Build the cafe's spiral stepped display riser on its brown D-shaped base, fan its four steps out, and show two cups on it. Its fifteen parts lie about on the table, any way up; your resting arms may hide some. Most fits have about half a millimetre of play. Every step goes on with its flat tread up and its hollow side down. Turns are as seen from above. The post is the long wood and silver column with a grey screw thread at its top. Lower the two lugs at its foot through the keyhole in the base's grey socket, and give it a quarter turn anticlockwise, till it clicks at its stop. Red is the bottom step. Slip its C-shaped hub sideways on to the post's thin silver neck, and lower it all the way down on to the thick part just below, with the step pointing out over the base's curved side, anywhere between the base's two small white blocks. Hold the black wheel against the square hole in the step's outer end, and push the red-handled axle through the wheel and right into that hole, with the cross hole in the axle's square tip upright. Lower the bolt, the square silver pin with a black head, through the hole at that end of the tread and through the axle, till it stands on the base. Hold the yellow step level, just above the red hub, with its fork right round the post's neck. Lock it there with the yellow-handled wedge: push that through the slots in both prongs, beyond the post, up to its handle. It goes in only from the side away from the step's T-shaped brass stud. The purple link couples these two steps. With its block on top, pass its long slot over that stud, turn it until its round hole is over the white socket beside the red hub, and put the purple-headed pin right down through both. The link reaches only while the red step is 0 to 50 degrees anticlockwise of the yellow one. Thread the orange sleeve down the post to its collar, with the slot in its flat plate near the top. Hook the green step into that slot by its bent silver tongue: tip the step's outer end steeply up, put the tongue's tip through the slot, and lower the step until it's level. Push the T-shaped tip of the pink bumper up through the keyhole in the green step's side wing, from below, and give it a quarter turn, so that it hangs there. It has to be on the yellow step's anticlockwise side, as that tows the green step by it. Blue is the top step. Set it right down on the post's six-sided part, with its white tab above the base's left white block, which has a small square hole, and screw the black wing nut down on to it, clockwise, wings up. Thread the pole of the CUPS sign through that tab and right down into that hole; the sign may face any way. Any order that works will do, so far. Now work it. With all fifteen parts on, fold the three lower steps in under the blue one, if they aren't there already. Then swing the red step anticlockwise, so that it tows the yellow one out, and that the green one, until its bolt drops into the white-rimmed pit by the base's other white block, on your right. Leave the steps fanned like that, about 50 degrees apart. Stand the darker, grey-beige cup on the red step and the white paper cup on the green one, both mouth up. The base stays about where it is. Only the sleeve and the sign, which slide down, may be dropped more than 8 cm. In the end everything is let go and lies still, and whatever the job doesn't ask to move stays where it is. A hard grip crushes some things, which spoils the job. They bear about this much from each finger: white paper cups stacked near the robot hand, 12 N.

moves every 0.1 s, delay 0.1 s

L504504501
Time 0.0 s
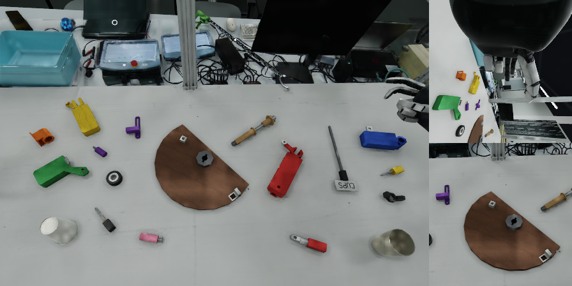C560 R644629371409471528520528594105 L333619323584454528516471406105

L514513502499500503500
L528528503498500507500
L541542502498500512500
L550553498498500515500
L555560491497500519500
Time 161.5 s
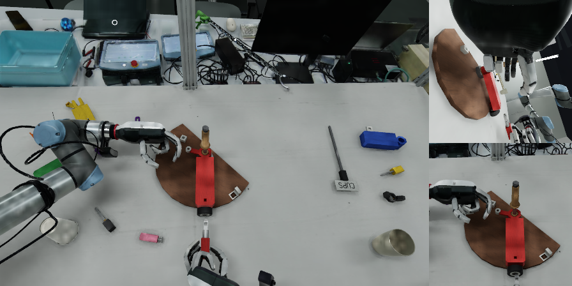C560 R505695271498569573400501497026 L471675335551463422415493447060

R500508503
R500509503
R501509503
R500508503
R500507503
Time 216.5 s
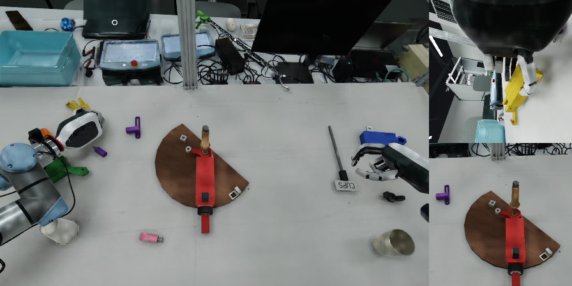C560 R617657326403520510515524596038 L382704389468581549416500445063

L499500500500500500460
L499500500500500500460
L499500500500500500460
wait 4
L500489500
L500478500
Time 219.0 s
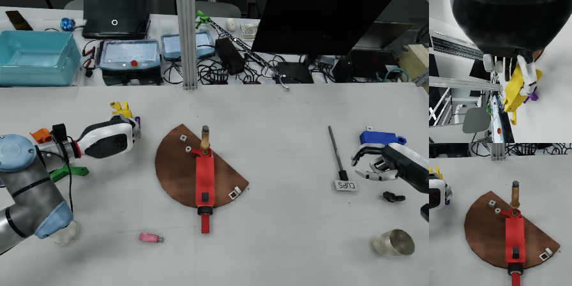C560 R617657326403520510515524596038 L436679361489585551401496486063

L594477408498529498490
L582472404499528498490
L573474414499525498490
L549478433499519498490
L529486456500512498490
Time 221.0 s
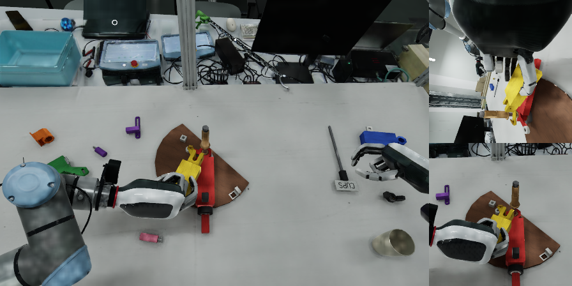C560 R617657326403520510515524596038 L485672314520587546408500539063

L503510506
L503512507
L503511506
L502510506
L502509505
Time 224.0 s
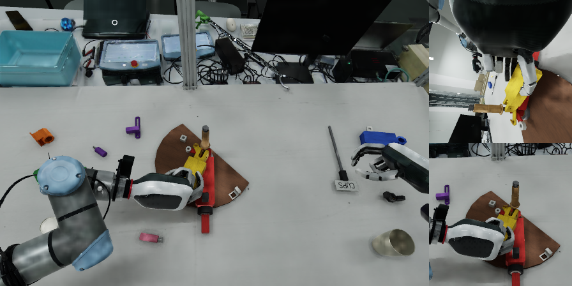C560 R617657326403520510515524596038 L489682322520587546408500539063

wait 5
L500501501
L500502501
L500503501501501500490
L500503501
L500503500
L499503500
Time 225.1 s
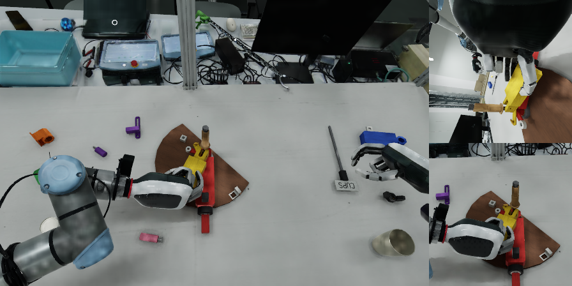C560 R617657326403520510515524596038 L489683323520586547408500540063

L500502501
L500502502
L501502502
hold
L501500501
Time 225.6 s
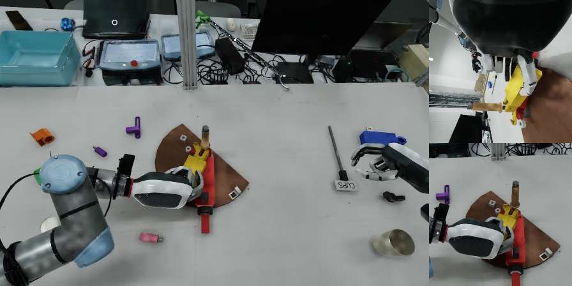C560 R617657326403520510515524596038 L489684324520586547408500540063

L501500502
L501500502
L502500502
L502500502
L502500503
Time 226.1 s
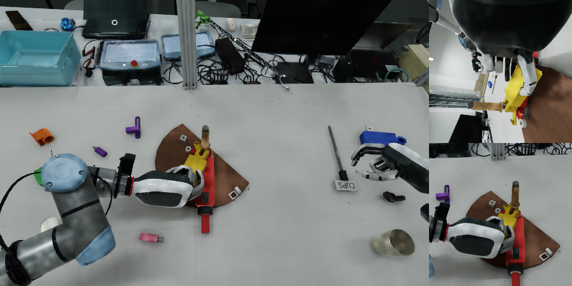C560 R617657326403520510515524596038 L489684325520586547408500540063

L501500502
L501500502
L501500502
L501501503
L502500503
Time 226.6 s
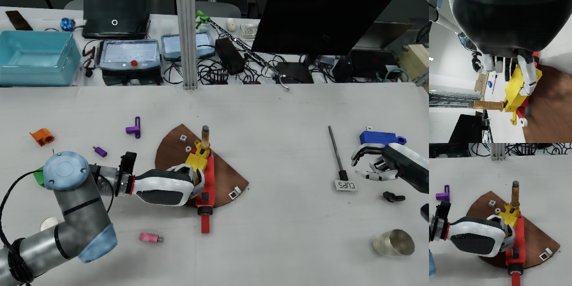C560 R617657326403520510515524596038 L490684326520586547408500540063

L501500503
L501500503
L501501502
L501501503
L501500503
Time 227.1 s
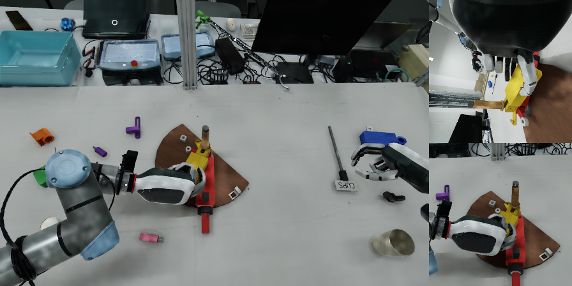C560 R617657326403520510515524596038 L490684327520586547408500540063

L501500503
L501500503
L501500503
L501500503
L501500502
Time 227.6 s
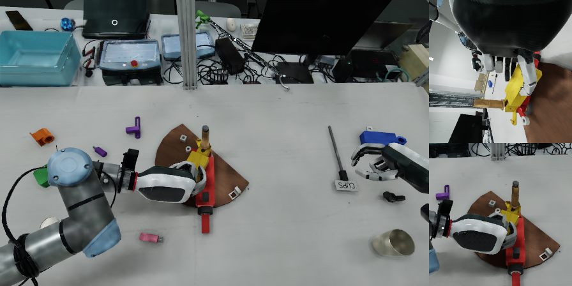C560 R617657326403520510515524596038 L491684328520586547408500540063

L501501502
L501500503
L501500503
L501500503
L501501502
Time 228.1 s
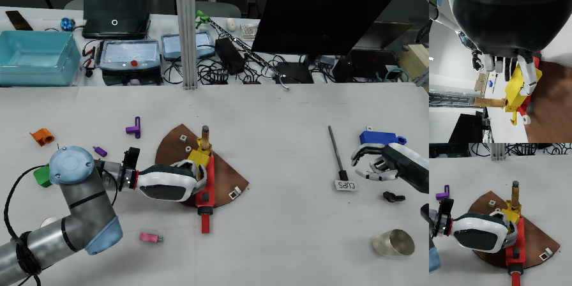C560 R617657326403520510515524596038 L491684329520586547408500540063

L501501503
L501500503
L501500503
L501500503
L501500503
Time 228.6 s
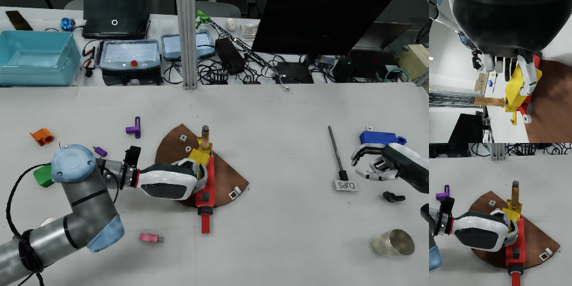C560 R617657326403520510515524596038 L492684330520586547408500540063

L501500503
L501500502
L501500502
L501500503
L501500503
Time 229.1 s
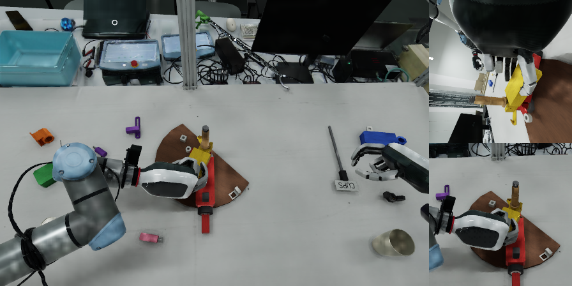C560 R617657326403520510515524596038 L492684331520586547408500540063

L501500503
L501500503
L501500502
hold
hold
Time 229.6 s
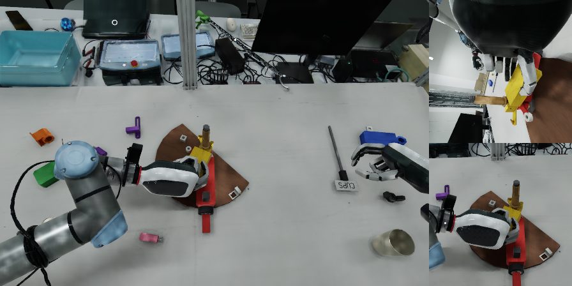C560 R617657326403520510515524596038 L493684332520586547408500540063

hold
R500480500
R500460500
R500464500
R501485499
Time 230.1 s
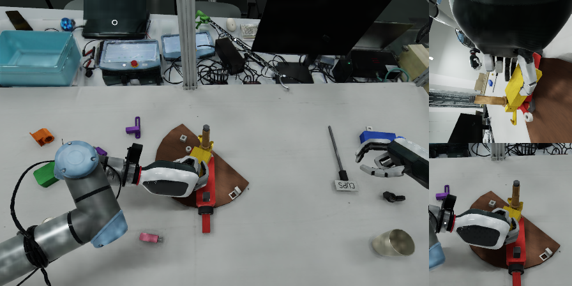C560 R617649326403520510515524596038 L493684332520586547408500540063

hold
hold
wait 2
R502503501
R508512505501498498500
R517526511502496494500
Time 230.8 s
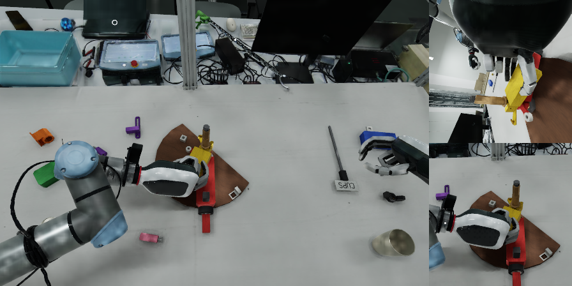C560 R617648326403520510515524596038 L493684332520586547408500540063

R527539518503494491500
R537548523504492488500
R548553528504490486500
R557555530505489484500
R565555531506488483500
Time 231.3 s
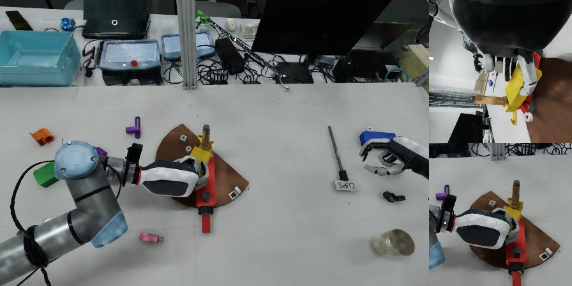C560 R633667335407536501507517598038 L493684332520586547408500540063

R573553530507487482500
R579548529507486482500
R583541525507487482500
R583535520508487483500
R580529515508487484500
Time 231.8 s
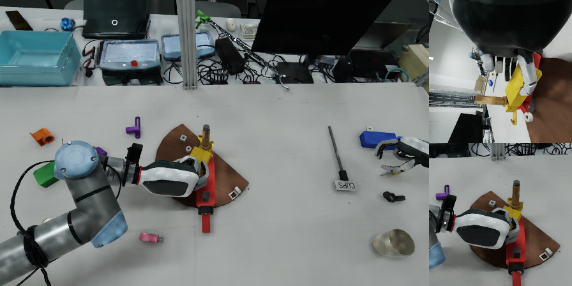C560 R667689347422561488490507599038 L493684332520586547408500540063

R575523511507488485500
R566517507506489487500
R556511503505491489500
R542508501504493492500
R526503501503496495500
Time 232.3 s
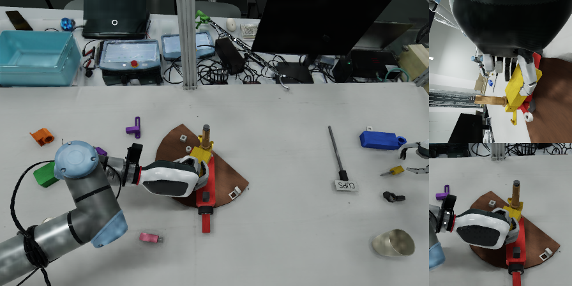C560 R698699350439577483474501597038 L493684332520586547408500540063

R510501501502498498500
R502499502
hold
hold
hold
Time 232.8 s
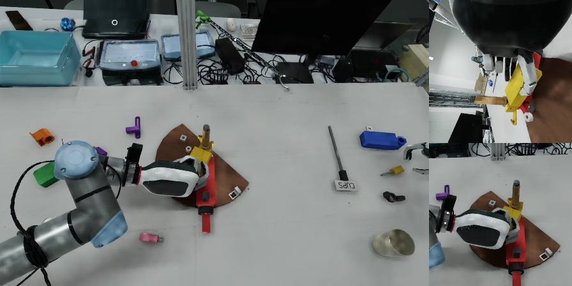C560 R703699350442579483472500596039 L493684332520586547408500540063

hold
R499500500
R499501500
R498502500
R498503499
R498503499
R499503499
R498502499
R498503499
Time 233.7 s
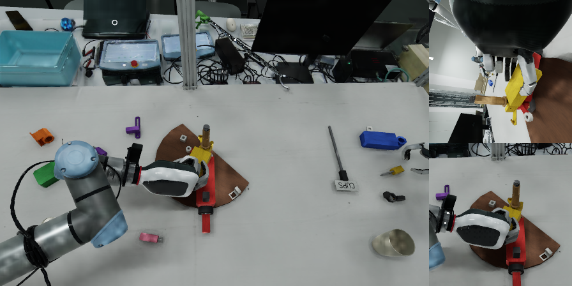C560 R702700350442579483472500596039 L493684332520586547408500540063

R498503498
R499503499
R500502499
R499502499
R499502499
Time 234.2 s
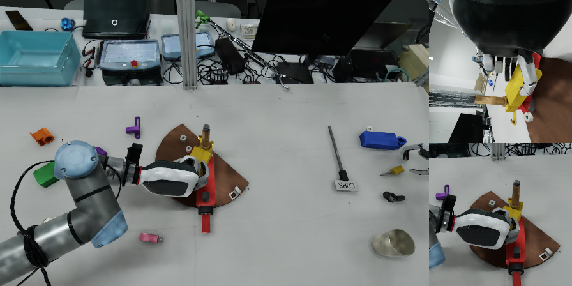C560 R701701350442579483472500596039 L493684332520586547408500540063

R498503499
R498502499
R498503499
R499502499
R499503499
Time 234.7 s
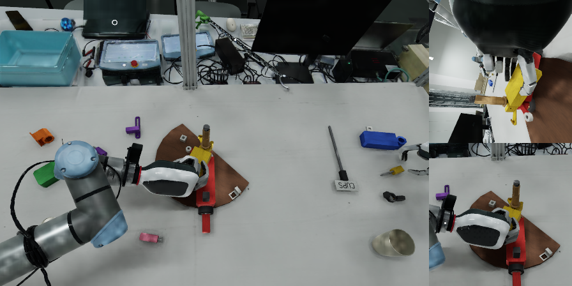C560 R700702350442579483472500596039 L493684332520586547408500540063

R499503498
R499503498
R499503498
R499502499
R498502499
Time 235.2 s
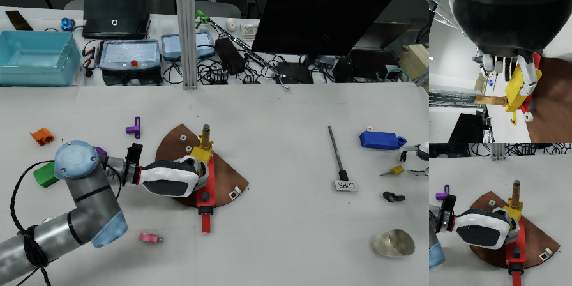C560 R700703350442579483472500596039 L493684332520586547408500540063

R499502499
R498503499
R499503499
R499503499
R499503498
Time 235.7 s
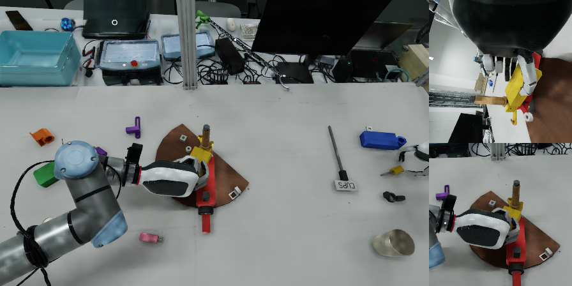C560 R699704350442579483472500596039 L493684332520586547408500540063

R499503498
R499503498
R498502499
R498502499
R499502499
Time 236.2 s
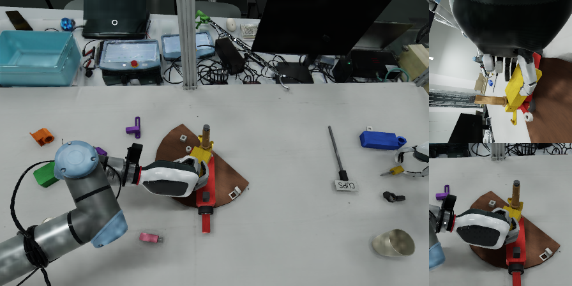C560 R698705349442579483472500596039 L493684332520586547408500540063

R499502499
R499502499
R499503499
R499503499
R498503499
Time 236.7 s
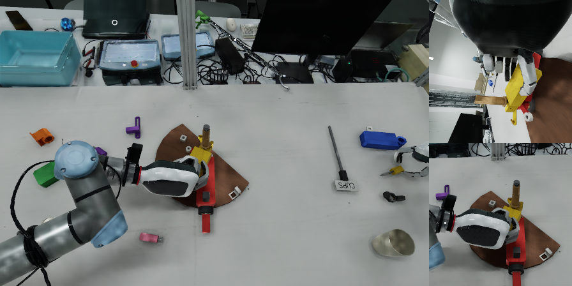C560 R698706349442579483472500596039 L493684332520586547408500540063

R499503498
R499503498
R499502498
R499502499499500500491
R499502499499500500491
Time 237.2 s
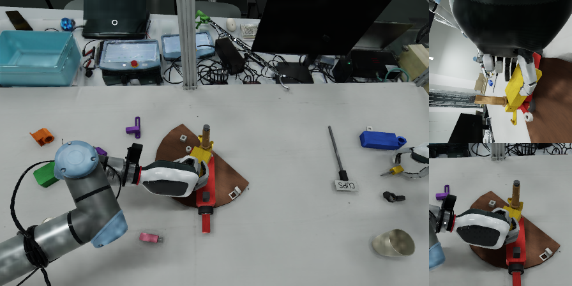C560 R697707349442579483472500596039 L493684332520586547408500540063

R499503499
R499502499
R498503499
R498502499
R499502499
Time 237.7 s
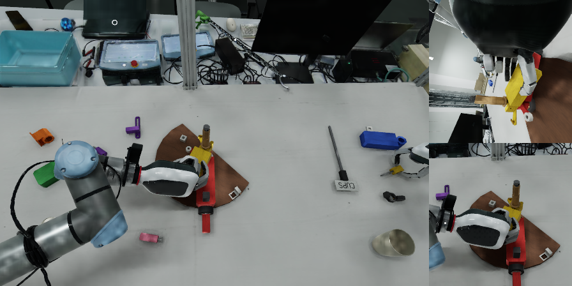C560 R696707349442579482472500596035 L493684332520586547408500540063

hold
hold
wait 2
R501500499500501500469
R500500499500500500469
R500500499500500500482
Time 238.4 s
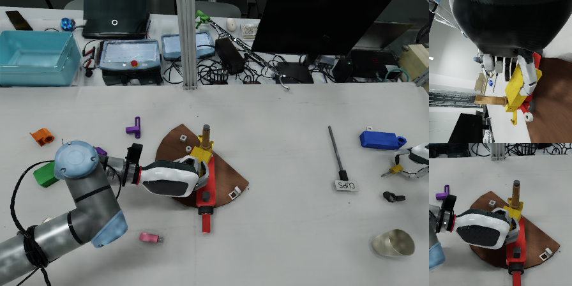C560 R696708349442579483472500596024 L493684332520586547408500540063

R499500500500500500482
R500500500500500500482
hold
hold
hold
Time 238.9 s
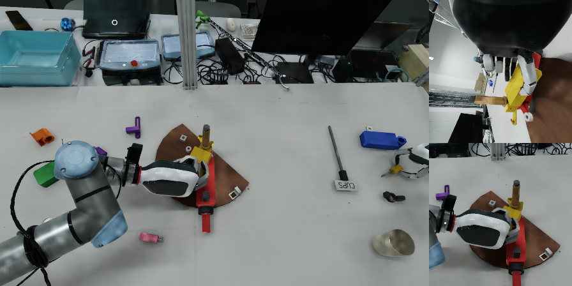C560 R696708349442579483472500596024 L493684332520586547408500540063

hold
R500485500
R500471500
R493456500499505501490
R486454500498510502490
R475453499496516503490
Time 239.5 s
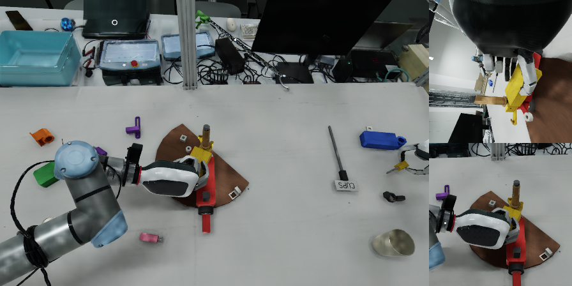C560 R695698349441579483475501597024 L493684332520586547408500540063

R471455500496518504490
R467457499495520505490
R467458499495520505490
R467458499495521504490
R466458499495521504490
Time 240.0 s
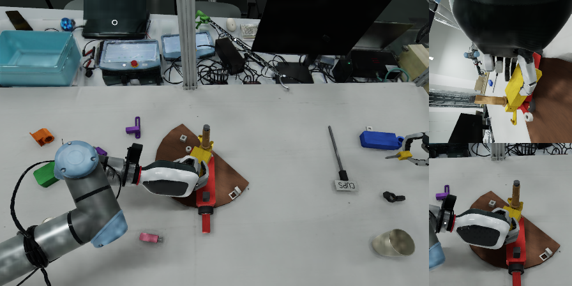C560 R681678348433574496503508600024 L493684332520586547408500540063

R466458499495521504490
R466458499495520504490
R477472500498512503490
R489487501500505501490
hold
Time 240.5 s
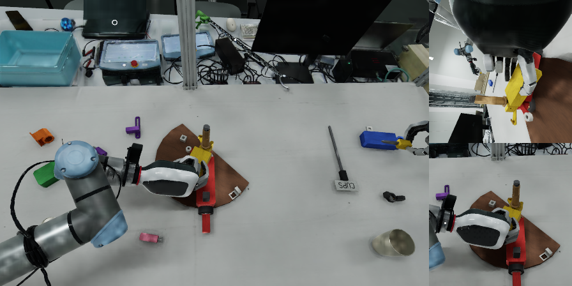C560 R668661348430570511529515594024 L493684332520586547408500540063

hold
hold
hold
R496501504
R485507514499502500490
R468517528499504500490
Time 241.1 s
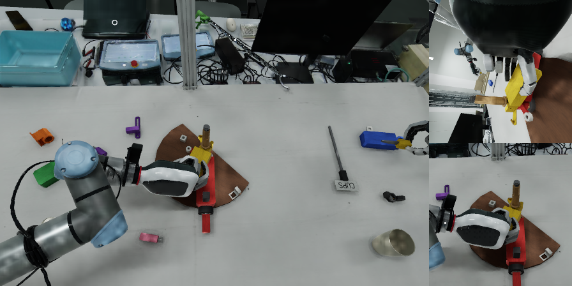C560 R667662349430571511530514594024 L493684332520586547408500540063

R447526540499506500490
R427534545500506499490
R406539543500507499490
R386543534501506498490
R369542520502506498490
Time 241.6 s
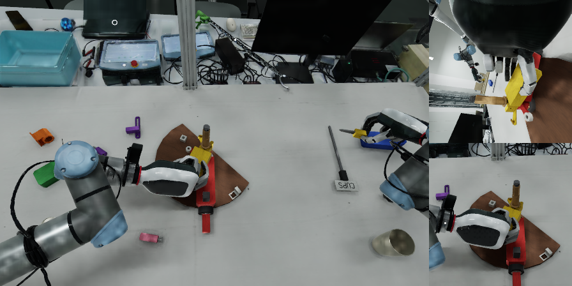C560 R638675366432571517538515591024 L493684332520586547408500540063

R356538503503504497490
R350530485505502498490
R350520468506500498490
R358510454507499499490
R372500448506498499490
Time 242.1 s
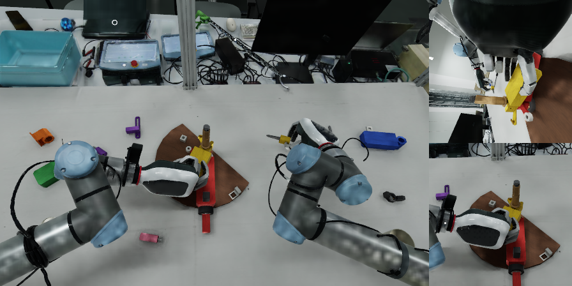C560 R574689363435572525542507590024 L493684332520586547408500540063

R393494448505498500490
R419491457504498500490
R449493471503498500490
R478496487
R495499496
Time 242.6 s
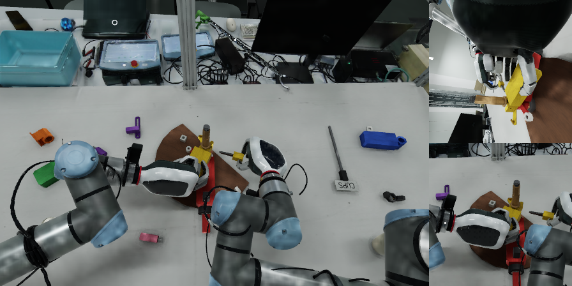C560 R534687344435571528540501592024 L493684332520586547408500540063

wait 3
R499500501
R497500502
R495500502
R495500503
R496500503
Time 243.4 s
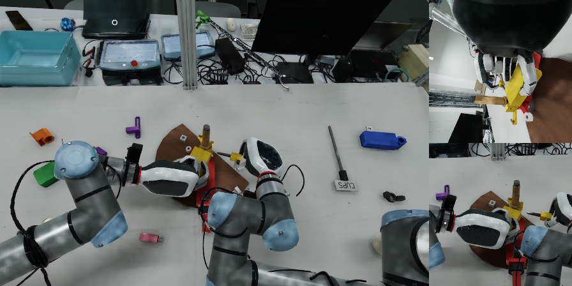C560 R532686344435571527539500592024 L493684332520586547408500540063

R497500503
R498500502
R498500502
R498500502
R497500503
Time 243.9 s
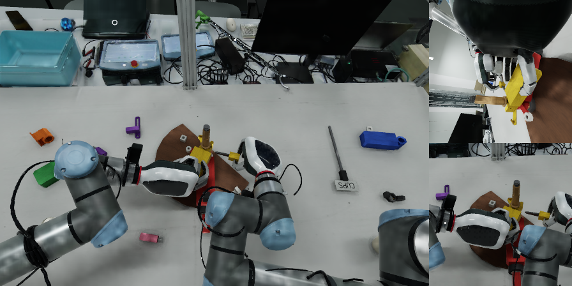C560 R531687344435571527539500592024 L493684332520586547408500540063

R498500503
R498500503
R498500502
R497500503
R497500503
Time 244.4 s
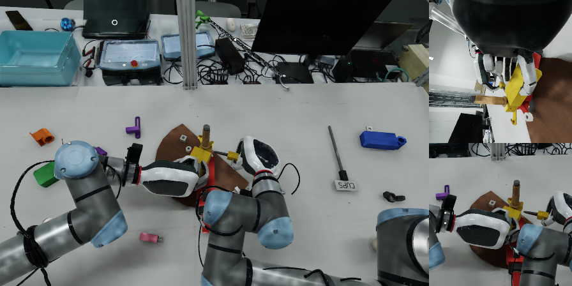C560 R530687345435571527539500592024 L493684332520586547408500540063

R497500503
R498499502
hold
hold
hold
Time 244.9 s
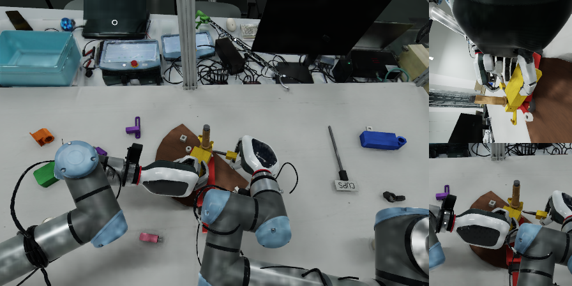C560 R529687345435571527539500592024 L493684332520586547408500540063

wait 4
R500501500500501500490
R499502501500502500490
R498502501
R497502500500502501490
R497501500
R497502500500503501490
R497502500
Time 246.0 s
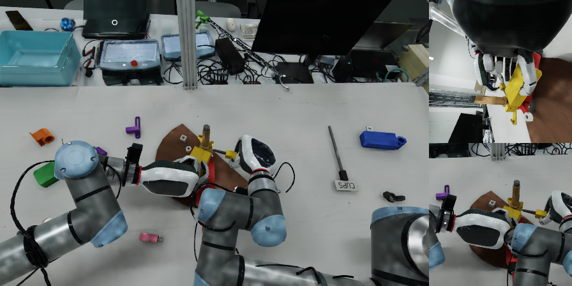C560 R528687346435570530542501591024 L493684332520586547408500540063

R497501500
R497500499
R497500500
R497501500
R497501500
